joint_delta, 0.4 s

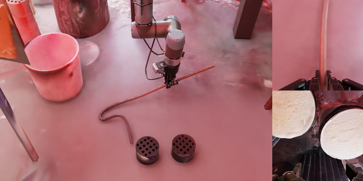R joints 44 -126 111 -95 -71 -41, 373 -379 1159, 46 -1 -89, 3 100 0, 88. L joints 276 25 59 -172 -93 -110, -495 128 73, 4 6 -100, 89 45 6, 15. Camera -1491 173 1205, 64 7 -76, 9 -100 -2

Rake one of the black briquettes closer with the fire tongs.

L467495477531504447485
